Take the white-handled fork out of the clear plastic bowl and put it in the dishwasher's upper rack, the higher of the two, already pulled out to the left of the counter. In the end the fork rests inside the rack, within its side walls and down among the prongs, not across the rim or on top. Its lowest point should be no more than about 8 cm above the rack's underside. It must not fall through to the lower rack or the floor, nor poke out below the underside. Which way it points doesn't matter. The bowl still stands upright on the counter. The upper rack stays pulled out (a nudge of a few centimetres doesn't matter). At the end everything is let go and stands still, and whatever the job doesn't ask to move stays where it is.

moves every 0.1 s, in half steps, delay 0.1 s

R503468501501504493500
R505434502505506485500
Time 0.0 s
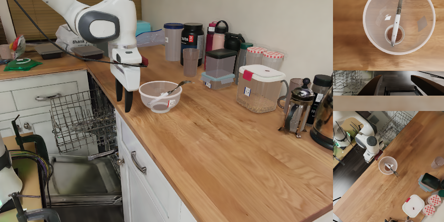C528 R463601443495600500546503411082e376479386

R516398508509512475500
R523370514512516467500
R541382526511518463500
R557408532511518463500
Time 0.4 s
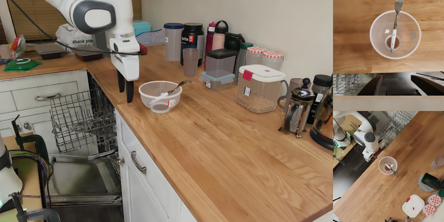C528 R467588446506600506542503409082e370479383

R563442532508516466500
R574474536507514471500
R577492535504514474500
R576502537504512479500
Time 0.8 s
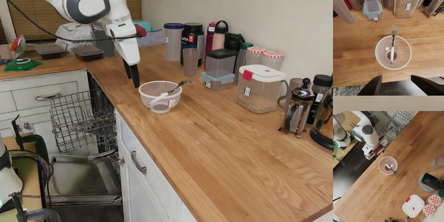C528 R475581451522597510536501407082e367480383

R566504533504510483500
R559504532503508486500
R553500528502508488500
R547496524502508488500
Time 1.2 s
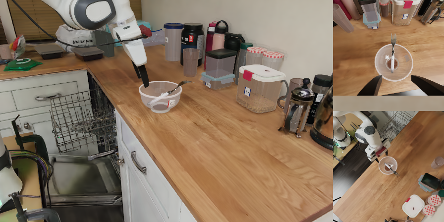C528 R482582455529595511533500406082e371479386

R541494520502506490500
R536494518502506490500
R533494517501506493500
R533494517501506493500
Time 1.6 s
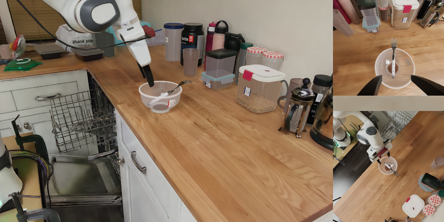C528 R486583457532594511532500405082e374479388

R533494517501506493500
R530494514501504493500
R524496511500504494500
R518496507
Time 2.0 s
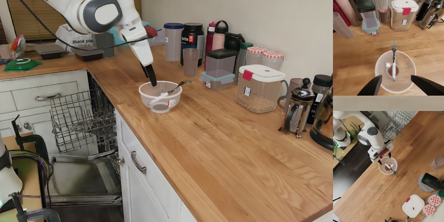C528 R488583458534593511531500405082e376479389

R516494506
R516492506
R515492505
R513494505
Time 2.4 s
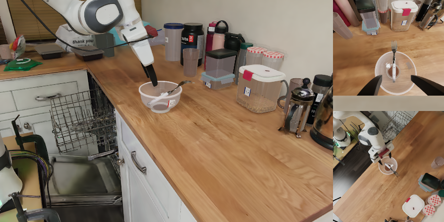C528 R489582459535593511530500405082e377479390

R508498503
R505500502
hold
hold
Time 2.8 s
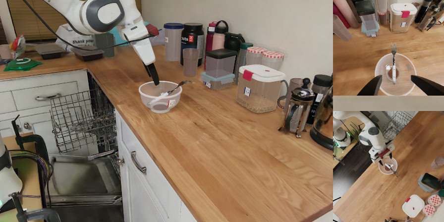C528 R490582459536593510529499404082e377479390

hold
hold
hold
R512526504500498500460
R525548507500498500460
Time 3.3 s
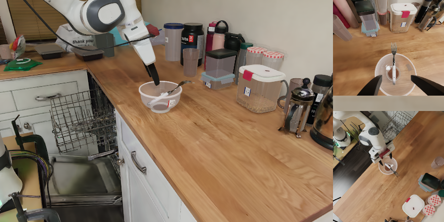C528 R490582459536593510529499404069e379480391

R532566508501498502471
R534572509501498502491
R532564510
R528550510
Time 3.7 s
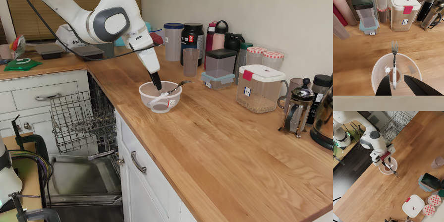C528 R495591460536593511531499405040e386480393

R524536510
R518526507
R513518505
R510516504
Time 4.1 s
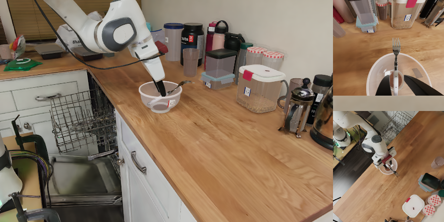C528 R498597461536593511531500405040e392482395

R510516504
R510516502
R510516502
R507512501
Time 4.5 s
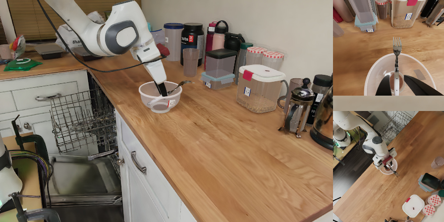C528 R499599461536593511531500405040e395482396

R505508502
R503504501
hold
hold
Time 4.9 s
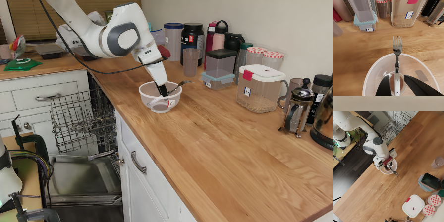C528 R499600462536593511531500405040e396483396

hold
R502500499500500500460
R502500499500500500460
R500500500500500500475
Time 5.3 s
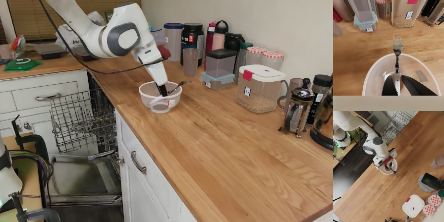C528 R499600462536593511531500405014e396483396

R500500500500498500486
R500500500500498500486
R500500500500498500486
R500466500
R500434500
R494396500
R480368500
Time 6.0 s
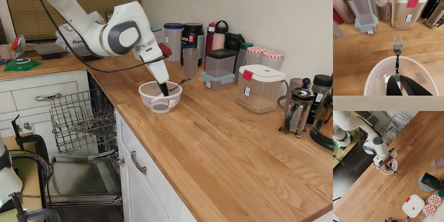C528 R501597462537592512531500405014e395482396

R461358505
R442362511
R444404511
R452446505500498506490
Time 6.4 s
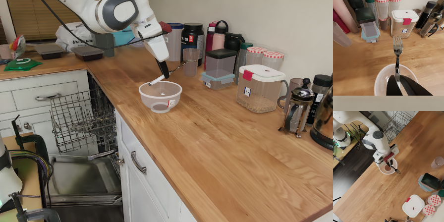C528 R499576464539592511530499405014e385480393

R467480499501498508490
R475500497501498508490
R477504497501498508490
R480502498501498508490
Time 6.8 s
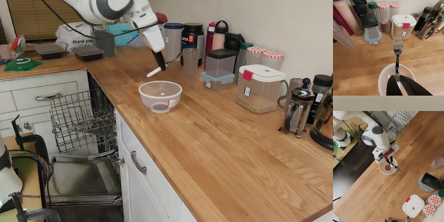C528 R498573464539592511530498405014e381480392

R481500497500498506490
R486498497
R490494498
R494492496
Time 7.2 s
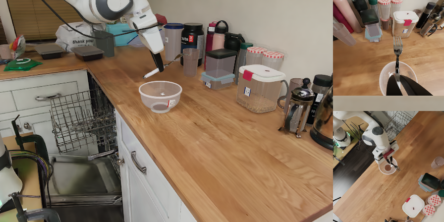C528 R496574465535593511531500405014e381480392

R496494495
R498496494
hold
hold
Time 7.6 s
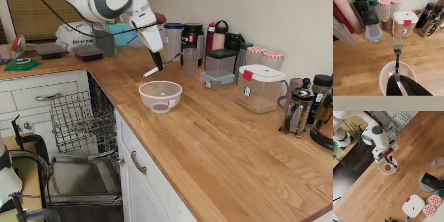C528 R495573464536593511531500405014e380480391

hold
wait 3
R495504515501498502490e505500502
R476512547499496507490e516502508
R443524598497494514490e535504520
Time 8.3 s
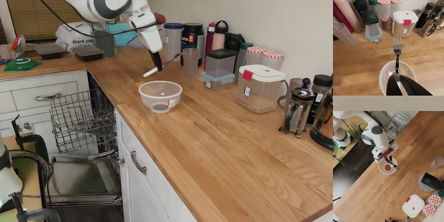C528 R494574465535593511532500405014e380480392

R405538651492492523490e555508538
R365550700487494527490e575516560
R327562729480494530490e587524589
R380550674483498520490e576522579
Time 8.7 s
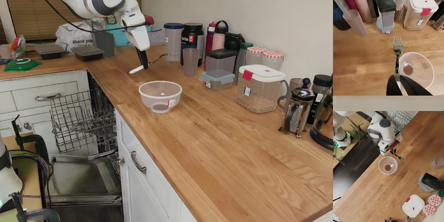C528 R476578483524597509537500407014e383480394

R359556670476498516490e574532599
R331560662470498512490e564542616
R275564668463496509490e549552638
R328550633471498503490e535546615
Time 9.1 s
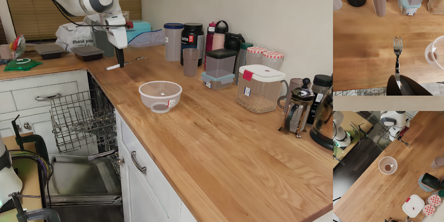C528 R442586510511599497542493410014e390484407

R312550620469498498490e517554628
R308550596466500491490e498562631
R287552581463500485490e479570637
R276550570467498479490e461574635
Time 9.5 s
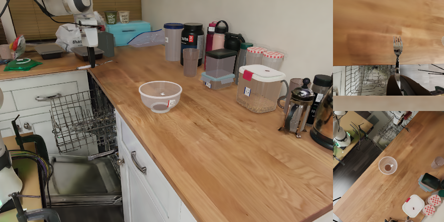C528 R406592523510598480546478414014e389490422

R297548555472498475490e454574623
R347540538479500476490e456566601
R413530530487504479490e471554575
R473518529494506485490e489538550
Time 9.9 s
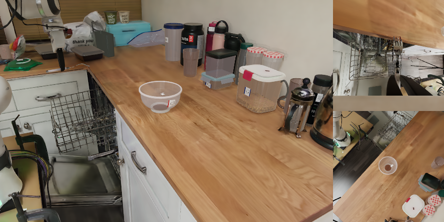C528 R374597527518593468547463420014e382496435

R513510527499508487490
R530506524501508491490
R529506523502506490490
R524508520502506490490
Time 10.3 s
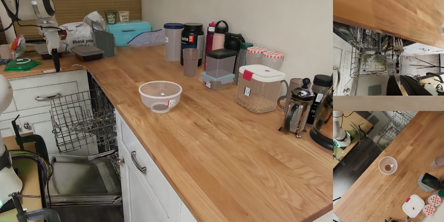C528 R373598528519593467546462420014e381498438

R520510517501504491490
R515510515501504493490
R509510511
R503506507
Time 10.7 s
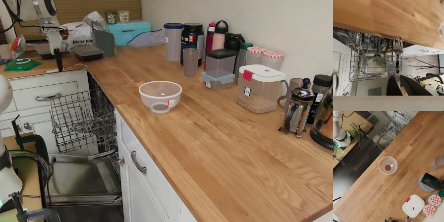C528 R375598529522592467544461419014e381499439

hold
R497496499
R497494497
R498496496
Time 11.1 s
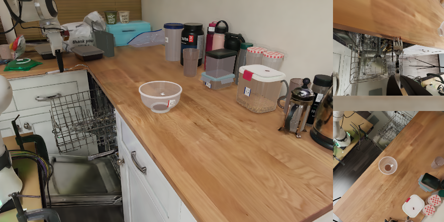C528 R375599530522592467543461419014e382500440

R500496496
R503498497
R503498497
R503498497
R501498497
R500498496
R502528495
R502558495
R503586497
R503580501
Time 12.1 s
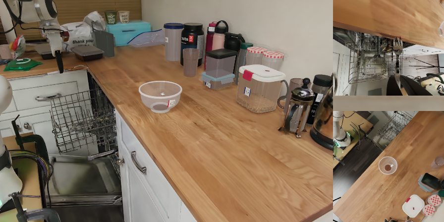C528 R376603529522592467543460419014e382501441

R502590506
R504596509
R504604509
R502586510
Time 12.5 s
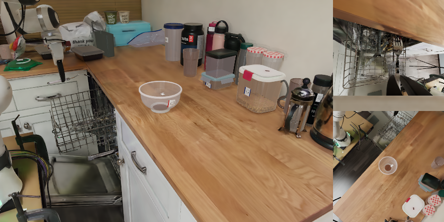C528 R376614529522591466543460419014e383504444

R504590509
R505594511
R507604512
R505586511
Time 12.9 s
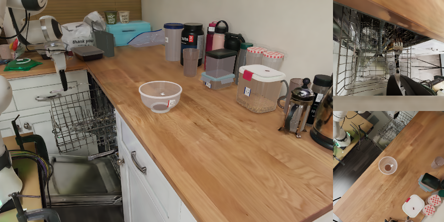C528 R377626529522592466543460419014e383508447

R507592512
R508594514
R509602516
R506584515
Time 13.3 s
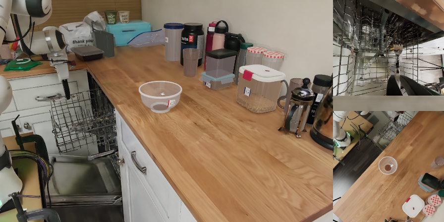C528 R378638529522592466543460419014e384513451

R504590516
R503594518
R502604521
R501588519
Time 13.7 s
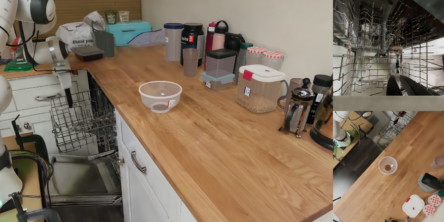C528 R379649529522592466544460419014e385519455

R501592519
R499592518
R499590518
R499586518
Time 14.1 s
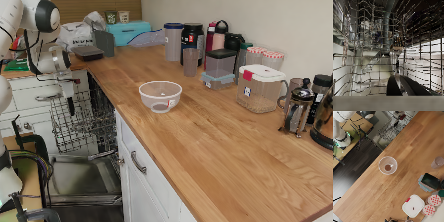C528 R379660529521592466544460419014e386526459

R499566518
R497556519
R499548518
R498544516
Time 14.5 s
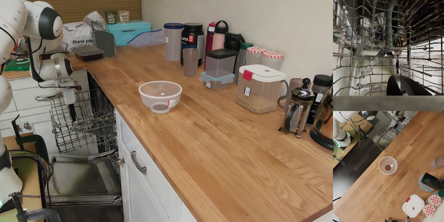C528 R379668529521592466544460419014e386531461

R500544515
R499542513
R499540513
R499540513
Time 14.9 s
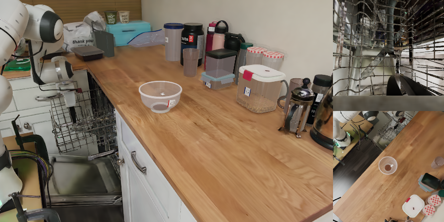C528 R379671529521592466544460419014e385533462

R499540513
R499536513
R499530513
R501524513
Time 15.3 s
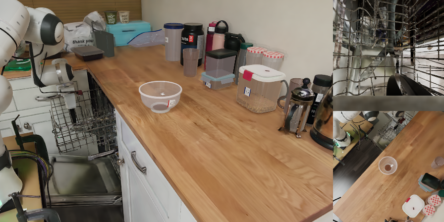C528 R379674529521592466544460419014e385535463

R501520513
R501518513
R499516509
R498512505
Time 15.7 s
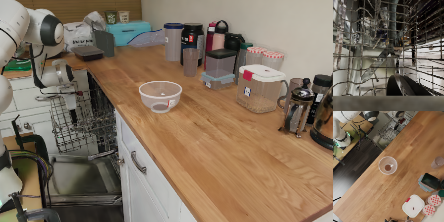C528 R379675531521592467543461419014e384537463

R499508503
hold
hold
R502496499
